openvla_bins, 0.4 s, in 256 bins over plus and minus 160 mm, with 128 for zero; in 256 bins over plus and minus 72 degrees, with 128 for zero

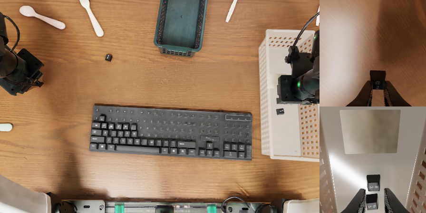R 338 -28 690, 3 16 99, 100 1 -3, 20. L -334 -68 700, 1 18 98, 63 -76 13, 13. Camera 719, -2 -21 -98

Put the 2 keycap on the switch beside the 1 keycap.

128 128 128 128 128 128 53 209 151 115 129 135 167 24
